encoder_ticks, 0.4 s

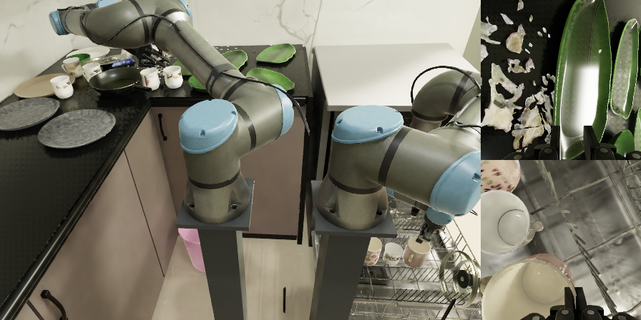R joints -127 -185 -82 -6 98 -102, 373 -544 315, 7 15 -99, 91 -42 0, 4. L joints -44 -159 -27 -114 49 45, 755 489 893, 22 -74 -64, 12 -63 77, 24. Camera -561 9 1393, 79 11 -60, 11 -99 -5
603,-58,1118,1983,3162,886,4,1544,234,1736,748,2610,2562,24

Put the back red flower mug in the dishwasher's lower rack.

602,-58,1123,1975,3165,884,26,1544,234,1736,748,2610,2562,24
